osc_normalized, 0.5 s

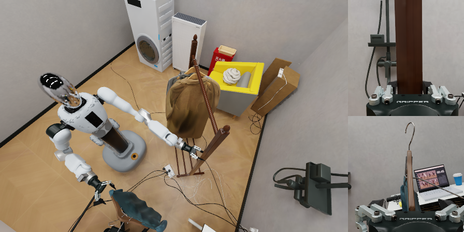R 530 -327 1031, 100 -1 -1, -1 -98 -20, 101. L 950 254 1041, 100 8 -2, 8 -100 -1, 48. Camera 877 -83 2074, -27 43 -86, 84 54 0

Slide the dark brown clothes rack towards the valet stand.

[0.000, 0.000, 0.000, 0.000, 0.000, 0.000, -1.00, 0.041, -0.039, 0.007, 0.002, 0.005, 0.006, 0.85]
